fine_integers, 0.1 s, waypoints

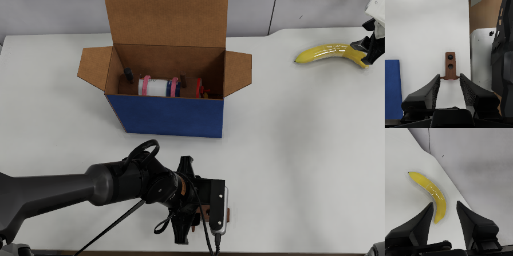R 556 -390 93, 49 33 -81, 79 -56 25, 51. L 140 10 94, -1 -30 -95, -100 4 0, 44. Camera -11 -21 851, 40 5 -92, 1 -100 -5
55573,-38978,9329,-25582,-14570,-9511,5051,14033,992,9437,20069,-20993,3107,4408

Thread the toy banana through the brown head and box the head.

54643,-40179,7269,-25304,-15097,-8785,5093,13696,989,9087,20053,-21058,2922,4488
